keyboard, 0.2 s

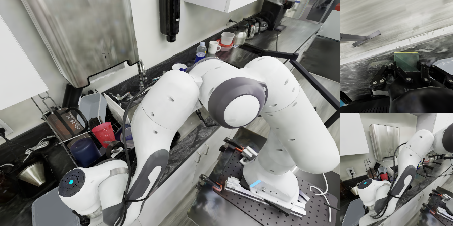R -244 774 168, 0 100 0, -88 0 -48, 67. Camera 782, 0 73 68, 100 0 0

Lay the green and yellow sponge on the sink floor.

> d1 r4 s1 x39
